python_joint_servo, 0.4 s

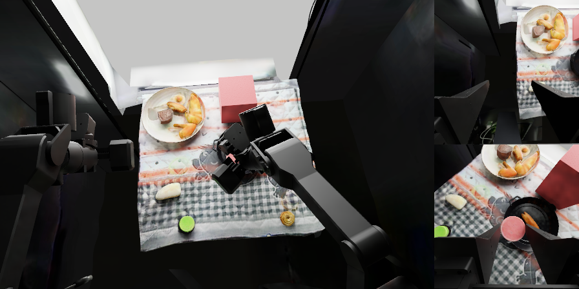R joints 20 106 79 -36 -11 -20, 408 -66 96, 36 33 -87, 68 -74 0, 42. L joints 0 100 95 -65 0 0, 398 246 178, 34 0 -94, 0 -100 0, 75. Camera 150 -5 765, 41 -2 -91, -8 -100 -1
right.servo_j([0.357, 1.847, 1.386, -0.630, -0.186, -0.345])
right.gripper.move(0.042)
left.servo_j([-0.007, 1.753, 1.659, -1.129, -0.001, -0.006])
left.gripper.move(0.075)

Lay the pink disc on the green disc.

right.servo_j([0.641, 1.711, 1.164, -0.511, -0.062, -0.100])
right.gripper.move(0.039)
left.gripper.move(0.076)
